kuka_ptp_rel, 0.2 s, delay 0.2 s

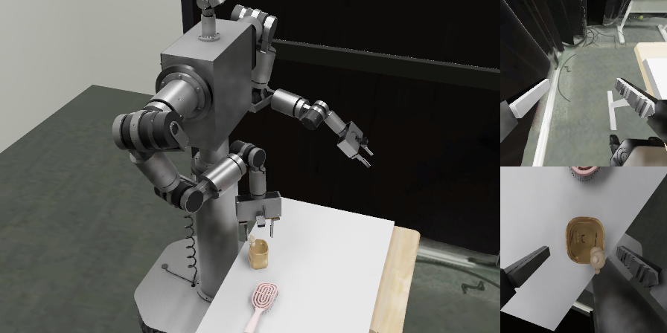R joints 105 -113 24 72 -2 -104 -53, 232 -131 120, 8 -12 -99, -86 -50 -1, 78. L joints -79 -90 105 -97 23 43 -26, 495 452 127, 72 5 -69, 3 -100 -4, 78. Torso joints 28. Base. Head 0 60. Camera 694 -1478 1376, -28 77 -56, 94 34 0

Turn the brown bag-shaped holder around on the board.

R: PTP_REL {A1 0.18, A2 1.09, A3 -0.48, A4 -2.89, A5 1.00, A6 3.78, A7 0.00}
L: GRIP(77.5)
